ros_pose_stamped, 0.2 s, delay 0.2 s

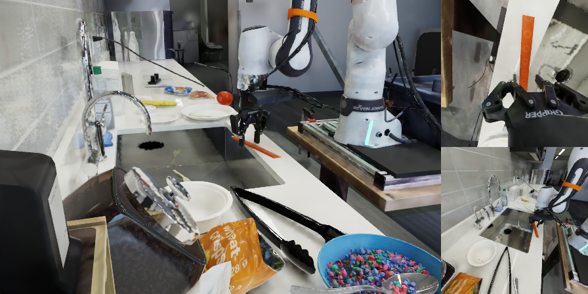R 334 -59 184, 1 0 -100, 94 35 1, 56. Camera 639 931 553, -20 -92 -35, -98 21 0
pose: {position: {x: 0.3336, y: -0.0594, z: 0.1840}, orientation: {x: 0.571, y: 0.821, z: 0.002, w: 0.003}}
gripper: {position: 0.0558}

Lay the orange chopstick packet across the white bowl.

pose: {position: {x: 0.3315, y: -0.0633, z: 0.1863}, orientation: {x: 0.571, y: 0.821, z: 0.002, w: 0.002}}
gripper: {position: 0.0562}
